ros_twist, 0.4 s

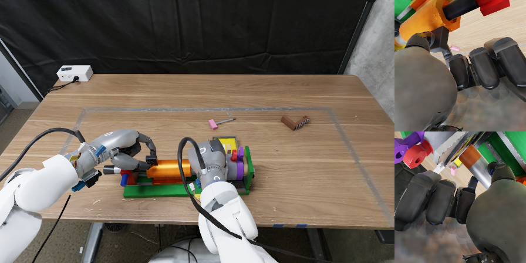R 422 -2 88, 34 -24 -91, -94 -2 -35, 24, tips -55 -149 227, -54 -182 226, -27 -140 130, -8 -146 121, 9 -152 116. L 420 145 126, 2 -49 -87, 100 4 0, 13, tips -56 160 215, -56 181 215, -28 152 127, -8 158 118, 9 162 111. Camera 64 4 642, 67 3 -74, 2 -100 -2

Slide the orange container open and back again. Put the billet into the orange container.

right_twist: {linear: {x: 0.000, y: 0.000, z: 0.000}, angular: {x: 0.00, y: 0.00, z: 0.00}}
right_gripper: {position: 0.016}
right_thumb: {thumb_x: 0.000, thumb_y: 0.000, thumb_z: 0.000}
right_index: {index_x: 0.000, index_y: 0.000, index_z: 0.000}
right_middle: {middle_x: 0.000, middle_y: 0.000, middle_z: 0.000}
right_ring: {ring_x: 0.000, ring_y: 0.000, ring_z: 0.000}
right_little: {little_x: 0.000, little_y: 0.000, little_z: 0.000}
left_twist: {linear: {x: 0.001, y: -0.015, z: -0.001}, angular: {x: 0.00, y: 0.00, z: 0.00}}
left_gripper: {position: 0.003}
left_thumb: {thumb_x: 0.000, thumb_y: 0.000, thumb_z: 0.000}
left_index: {index_x: 0.000, index_y: 0.000, index_z: 0.000}
left_middle: {middle_x: 0.000, middle_y: 0.000, middle_z: 0.000}
left_ring: {ring_x: 0.000, ring_y: 0.000, ring_z: 0.000}
left_little: {little_x: 0.000, little_y: 0.000, little_z: 0.000}
